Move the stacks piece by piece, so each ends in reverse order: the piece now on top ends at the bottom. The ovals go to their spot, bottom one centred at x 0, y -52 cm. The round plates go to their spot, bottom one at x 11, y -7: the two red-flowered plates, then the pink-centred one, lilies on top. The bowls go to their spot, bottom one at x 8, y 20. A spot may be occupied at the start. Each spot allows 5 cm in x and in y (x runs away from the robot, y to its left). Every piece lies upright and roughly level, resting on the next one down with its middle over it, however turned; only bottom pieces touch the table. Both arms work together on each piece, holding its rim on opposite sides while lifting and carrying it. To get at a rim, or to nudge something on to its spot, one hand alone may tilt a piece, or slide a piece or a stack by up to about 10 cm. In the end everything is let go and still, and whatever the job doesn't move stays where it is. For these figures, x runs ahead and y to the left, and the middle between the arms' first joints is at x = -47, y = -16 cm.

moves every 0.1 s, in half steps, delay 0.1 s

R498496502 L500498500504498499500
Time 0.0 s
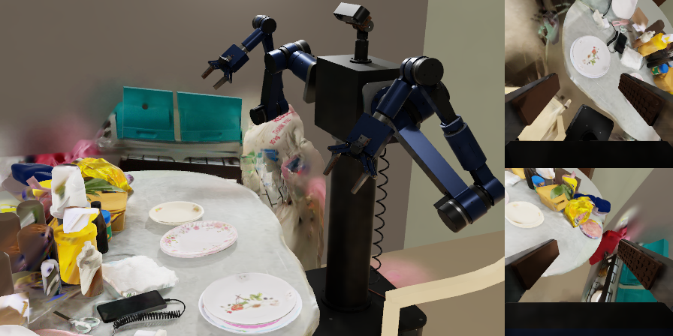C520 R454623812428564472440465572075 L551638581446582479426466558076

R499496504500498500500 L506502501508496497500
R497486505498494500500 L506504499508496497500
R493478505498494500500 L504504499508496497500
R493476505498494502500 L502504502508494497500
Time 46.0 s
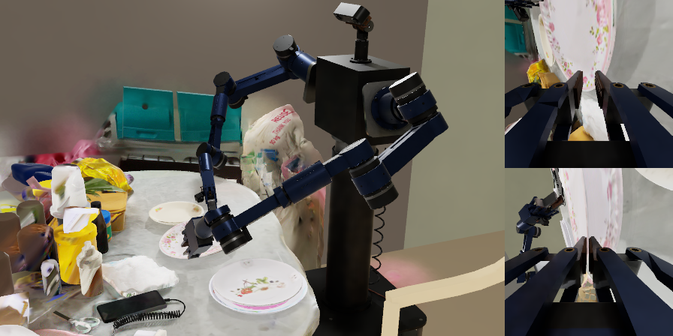C520 R468705676516539409505591541002 L451704624468564570525577441017

L508498487
L506498487
L506500489
L505500493
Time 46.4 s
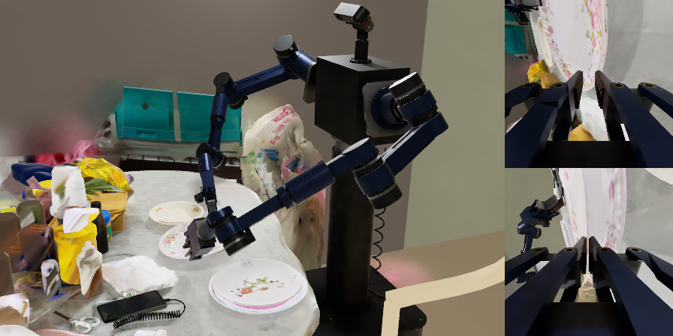C520 R468705675516539409505591541002 L453703621468564569525576440017

L505500495500502502500
L505500493
L505502493
L503500493
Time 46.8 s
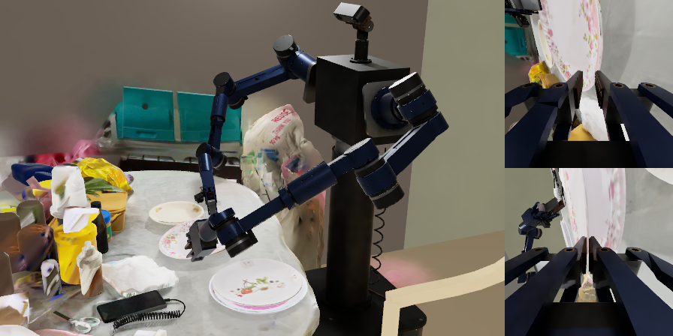C520 R468705675516539409505591541002 L454704620468564570523577440017

L503500493
L505500495498500502500
L505500495
L503500495
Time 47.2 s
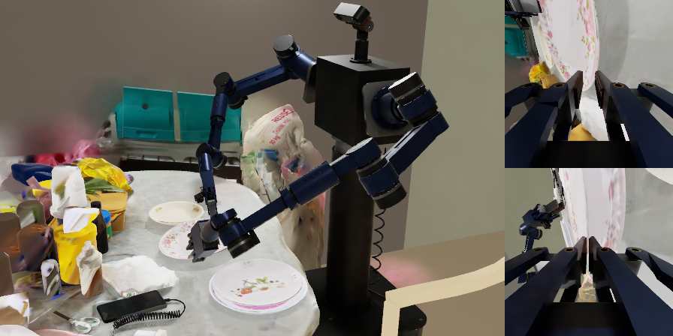C520 R468705675516539409505591541002 L455704619468564570523577440017

L500502498
L500504500
L502504500
L502504498
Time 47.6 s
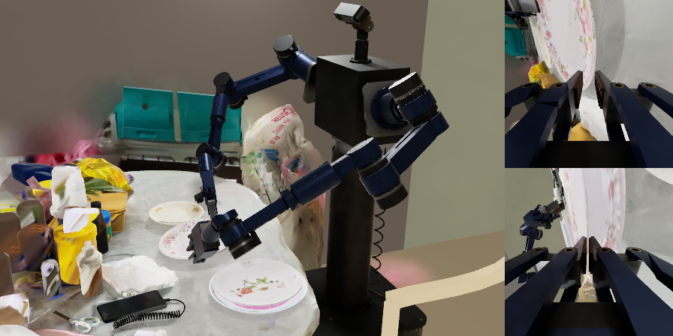C520 R468705675516539409505591541002 L456704618467564569523577440017

L500504498
L500504500
L500504500
L502504500
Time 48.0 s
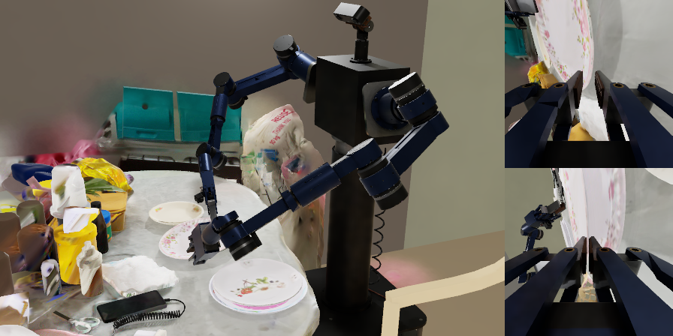C520 R468705675516539409505591541002 L456705618467564569523576440017

L502504500
L502504498
L500502498
hold
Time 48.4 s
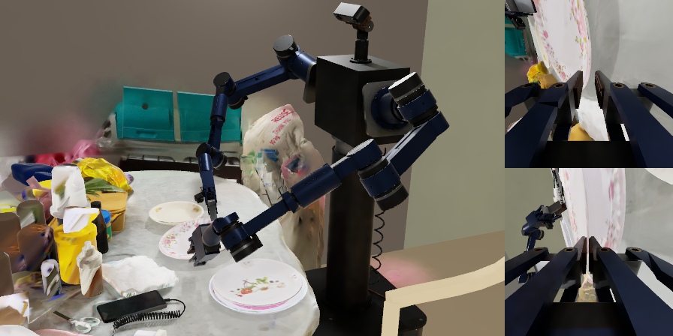C520 R468705675516539409505591541002 L456706618467564569523576440017

hold
hold
L499502504
L499504506
L499506508
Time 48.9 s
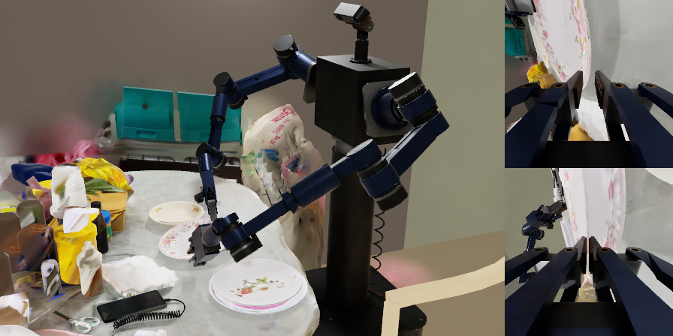C520 R468705675516539409505591541002 L456706618467564569523577440017

L499506508
L499506508502500498500
L499506508
L497506507
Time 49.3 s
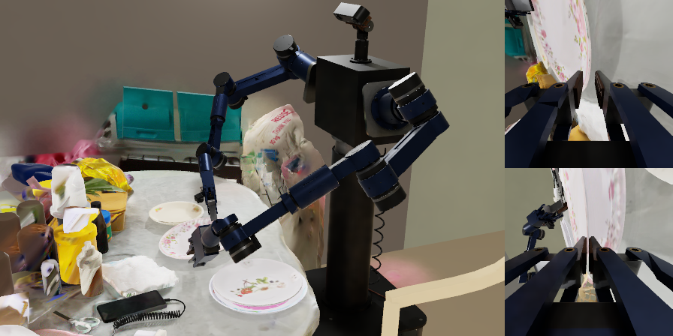C520 R468705675516539409505591541002 L455707620467564569523577440017

L497504507
L497504507
L499504506
L499504504
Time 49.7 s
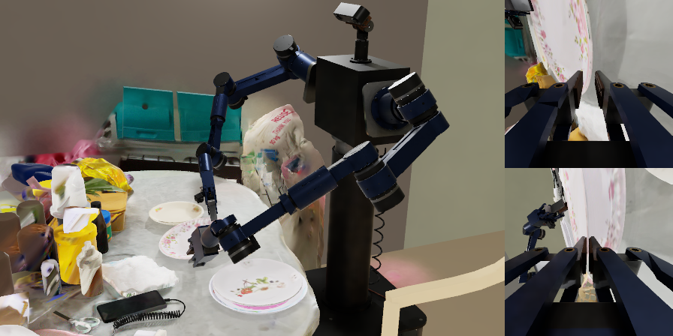C520 R468705675516539409505591541002 L455708621468564570523577440017

L499504504
L499502504
L498502502
L498502502
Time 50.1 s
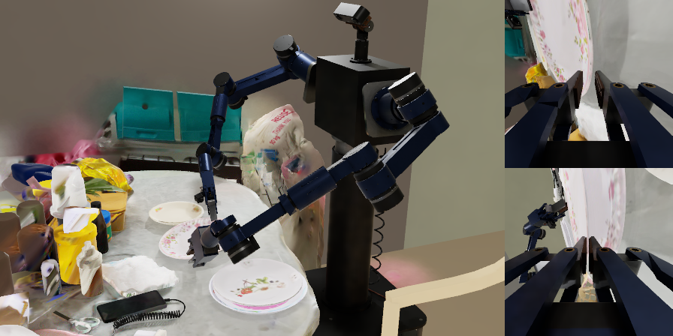C520 R468705675516539409505591541002 L455709622468564570523577440017

L498502502
L499504504
L499504504
L499502504
